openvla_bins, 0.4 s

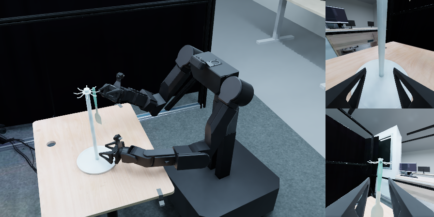R -281 -75 1638, -46 1 -89, -83 -37 42, 44. L -289 206 1703, -94 -10 32, 32 -53 78, 64. Base. Camera 1219, 0 -83 -56

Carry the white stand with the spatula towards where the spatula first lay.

128 128 128 128 128 128 115 97 117 138 128 128 130 166 128 128 128
